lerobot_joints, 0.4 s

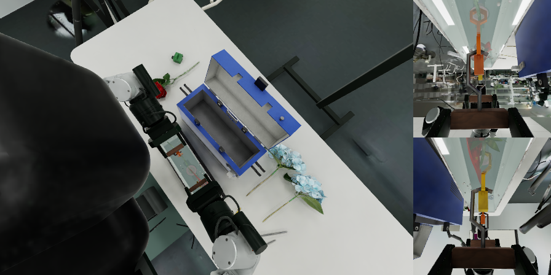R joints 6 -40 1 -133 -83 75 22, 169 -116 241, 1 79 -62, -100 1 0, 64. L joints -1 31 -14 -131 73 72 -27, 172 29 243, -1 -85 -53, 100 -2 0, 64. Camera 202 -124 894, 12 18 -98, 82 -58 0
{"right_j1.pos": 6.1, "right_j2.pos": -39.9, "right_j3.pos": 1.2, "right_j4.pos": -132.6, "right_j5.pos": -82.7, "right_j6.pos": 74.8, "right_j7.pos": 22.0, "right_grip.pos": 72, "left_j1.pos": -1.1, "left_j2.pos": 30.9, "left_j3.pos": -14.1, "left_j4.pos": -131.3, "left_j5.pos": 73.4, "left_j6.pos": 72.3, "left_j7.pos": -26.9, "left_grip.pos": 73}

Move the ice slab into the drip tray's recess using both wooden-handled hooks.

{"right_j1.pos": 5.8, "right_j2.pos": -39.0, "right_j3.pos": 2.6, "right_j4.pos": -130.0, "right_j5.pos": -81.9, "right_j6.pos": 73.9, "right_j7.pos": 19.8, "right_grip.pos": 60, "left_j1.pos": -0.6, "left_j2.pos": 30.3, "left_j3.pos": -14.8, "left_j4.pos": -128.4, "left_j5.pos": 73.9, "left_j6.pos": 71.2, "left_j7.pos": -23.9, "left_grip.pos": 60}
